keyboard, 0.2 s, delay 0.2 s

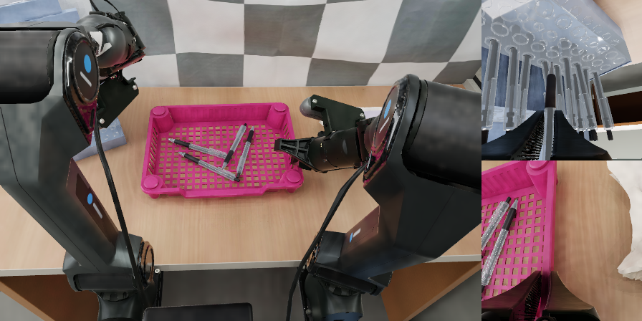R 122 538 434, -35 80 49, 93 37 6, 7. L -321 441 504, -72 65 26, -37 -4 -93, 9. Camera 581, 2 78 62, 100 -2 0

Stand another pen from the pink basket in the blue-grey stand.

R> d1 x6 L> f5 x4
